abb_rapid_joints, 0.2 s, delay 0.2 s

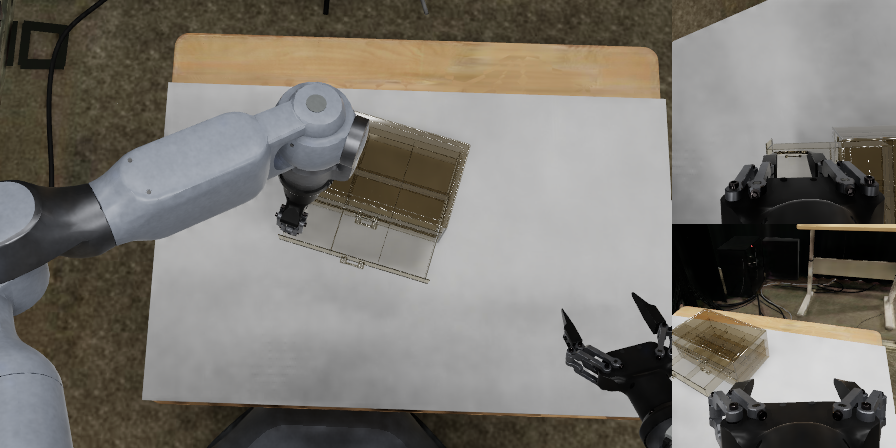R joints -117 72 70 136 25 -33 -37, 300 -322 245, 78 22 -58, 26 -97 -2, 90. L joints -4 -68 58 -79 -165 -42 -87, 425 62 91, -14 11 -98, 94 -28 -16, 34. Camera 158 -6 1263, 22 1 -98, 3 -100 0
T_ROB_R: MoveAbsJ [-116.5,71.9,70.2,136.0,24.6,-33.0,-36.7], vmax, fine, tool0;
T_ROB_R: g_MoveTo 89.8;
T_ROB_L: MoveAbsJ [-3.7,-67.7,58.0,-79.4,-164.6,-41.9,-87.3], vmax, fine, tool0;
T_ROB_L: g_MoveTo 33.9;

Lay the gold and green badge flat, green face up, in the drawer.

T_ROB_L: MoveAbsJ [-6.0,-65.3,59.1,-88.5,-161.1,-43.9,-86.2], vmax, fine, tool0;
T_ROB_L: g_MoveTo 27.7;
